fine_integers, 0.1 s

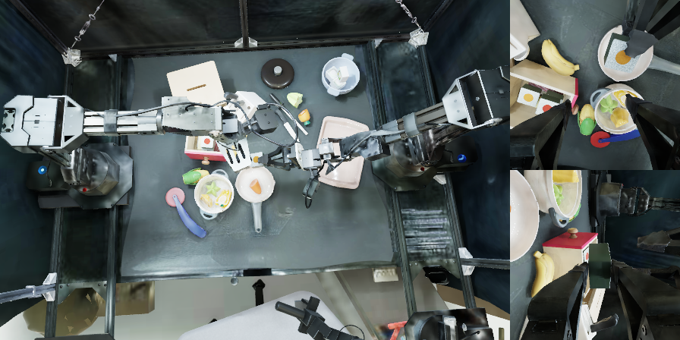R -18 -34 154, -3 95 -30, -2 30 95, 21. L 4 35 196, 4 -14 -99, -95 -32 1, 56. Camera -235 -3 981, 23 -1 -97, -6 -100 -1
-1784,-3429,15370,506,-25275,-18513,2057,414,3546,19621,24713,-17748,1732,5649

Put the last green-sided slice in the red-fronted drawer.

-1883,-2325,16203,336,-24294,-19784,0,-1623,434,20610,21782,-20667,2203,6015
